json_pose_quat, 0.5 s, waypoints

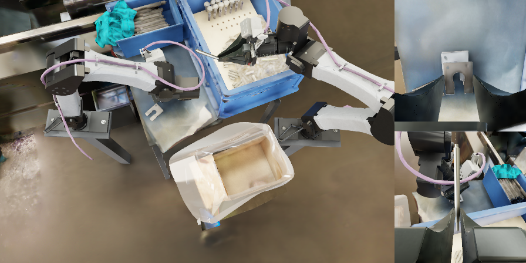R 134 -79 251, -13 98 -13, 98 14 12, 8. L 112 101 48, 55 18 -82, 38 -92 5, 48. Camera -294 -30 1024, 26 1 -97, 4 -100 0
{"right": {"position": [0.134, -0.079, 0.251], "rotation": [0.470, -0.462, -0.591, -0.465], "gripper": 0.008}, "left": {"position": [0.112, 0.101, 0.048], "rotation": [0.034, -0.933, -0.195, -0.302], "gripper": 0.048}}

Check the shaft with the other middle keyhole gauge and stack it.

{"right": {"rotation": [0.469, -0.462, -0.591, -0.465], "gripper": 0.000}, "left": {"position": [0.123, 0.109, 0.030], "rotation": [0.069, -0.927, -0.183, -0.321], "gripper": 0.004}}
